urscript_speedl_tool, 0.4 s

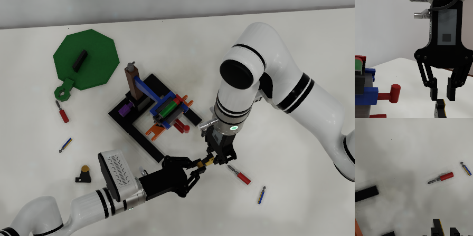R 77 879 193, -8 98 -21, 47 -15 -87, 20. L 44 918 173, 85 35 41, 47 -14 -87, 12. Camera 1038, 0 96 29, 100 0 0

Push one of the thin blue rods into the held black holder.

speedl(in_tool([0.021, 0.030, 0.024, 0.01, 0.01, -0.27]), a=5) # right
rq_move(176) # right
speedl(in_tool([-0.018, 0.069, -0.107, 0.00, 0.00, 0.00]), a=5) # left
rq_move(255) # left
